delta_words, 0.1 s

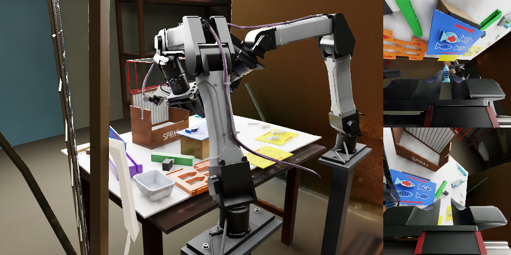R 98 206 1051, -48 47 74, 43 -61 66, 28. L 30 260 964, 33 91 25, 26 -34 91, 20. Camera 427, 0 31 95, 100 1 0

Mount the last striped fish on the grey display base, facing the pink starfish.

R down 8 near 31 tipaway 13 ccw 14 tipright 17 close 1 L left 9 down 9 away 11 tipnear 6 ccw 14 tipright 8 close 12
